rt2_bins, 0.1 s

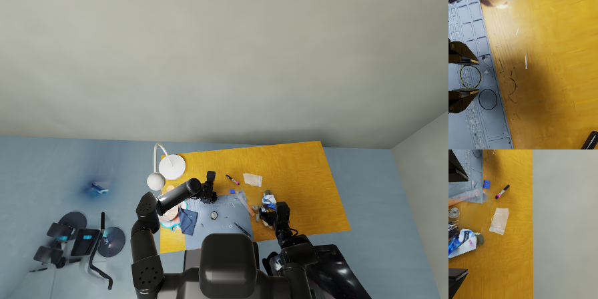R 353 -233 237, 78 11 -62, 14 -99 -1, 107. L 418 89 33, 0 -1 -100, -10 -99 0, 34. Camera 75 17 1391, 45 -1 -89, 2 -100 2

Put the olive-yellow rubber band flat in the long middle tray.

0 128 128 128 128 128 128 0 129 130 126 128 128 128 178
